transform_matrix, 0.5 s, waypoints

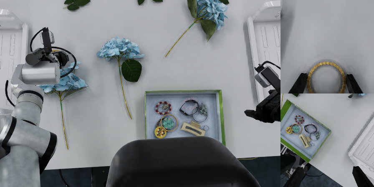R 261 -339 266, 22 24 -95, 57 -82 -7, 87. L 518 324 16, 50 5 -86, 12 -99 1, 69. Camera 166 13 1055, 18 -1 -98, -6 -100 0
right matrix: 0.790 0.572 0.222 0.261 0.526 -0.817 0.236 -0.339 0.317 -0.069 -0.946 0.266; gripper: 0.087
left matrix: 0.855 0.120 0.504 0.518 0.108 -0.993 0.053 0.324 0.507 0.009 -0.862 0.016; gripper: 0.069

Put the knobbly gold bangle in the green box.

right matrix: 0.789 0.572 0.222 0.262 0.526 -0.817 0.236 -0.339 0.317 -0.069 -0.946 0.266; gripper: 0.088
left matrix: 0.864 -0.029 0.503 0.502 -0.027 -1.000 -0.011 0.304 0.504 -0.004 -0.864 0.106; gripper: 0.055
